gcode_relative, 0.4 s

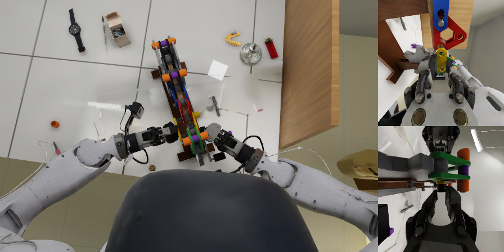R 356 -21 161, 44 90 -2, 2 1 100, 18. L 347 77 162, 41 -91 0, 2 0 100, 22. Camera 177 14 1030, 21 2 -98, 11 -99 0

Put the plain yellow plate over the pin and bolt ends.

T1 G91 G1 X0.1 Y-0.6 Z-0.3 A0.0 B0.0 C0.0 S0.0
T2 G91 G1 X4.9 Y-1.7 Z-4.9 A0.0 B0.0 C0.0 S15.5
